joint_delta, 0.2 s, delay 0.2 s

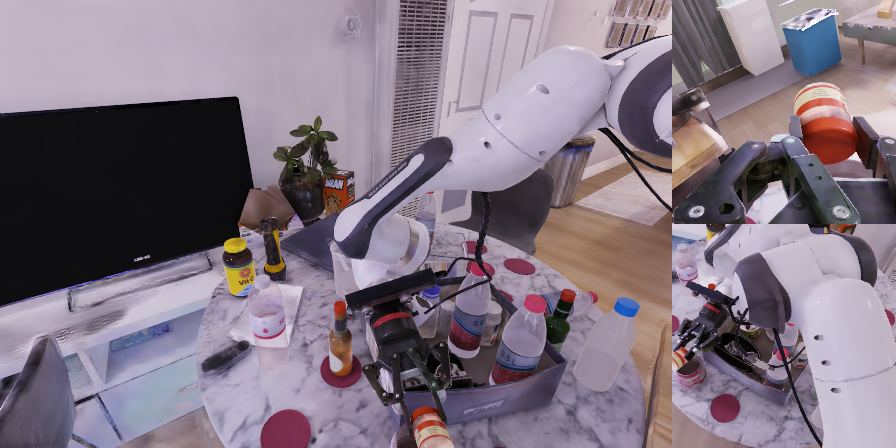R joints 20 53 -4 -91 54 79 43, 391 344 159, -79 58 -20, 61 73 -30, 42. Camera 280 617 600, 63 -63 -46, -71 -70 -2

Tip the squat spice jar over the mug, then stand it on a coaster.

R600408447472429658568460
